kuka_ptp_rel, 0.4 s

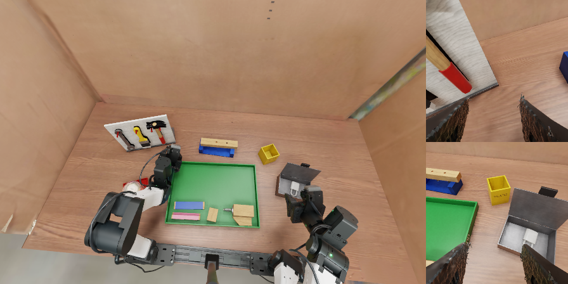R joints -31 39 38 -42 -32 -27, 235 -286 205, 80 14 -58, 17 -99 0, 52. L joints -8 96 30 45 -12 15, 426 230 99, 92 8 -37, -4 -95 -30, 54. Camera 62 10 881, 48 3 -87, 8 -100 1

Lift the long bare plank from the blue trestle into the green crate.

R: GRIP(52.8)
L: PTP_REL {A1 -2.73, A2 -1.30, A3 10.30, A4 -21.84, A5 3.24, A6 9.47}
L: GRIP(62.5)
